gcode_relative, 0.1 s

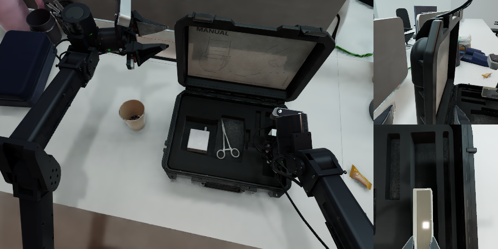R 431 -191 115, 49 0 -87, 0 -100 0, 16. L 585 139 297, 27 -96 1, -96 -27 -2, 55. Camera 146 -7 778, 42 8 -91, 19 -98 0

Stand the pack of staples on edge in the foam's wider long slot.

T1 G91 G1 X0.1 Y-1.3 Z-4.0 A0.0 B0.0 C0.0 S0.2
T2 G91 G1 X0.0 Y0.0 Z0.0 A0.0 B0.0 C0.0 S55.7
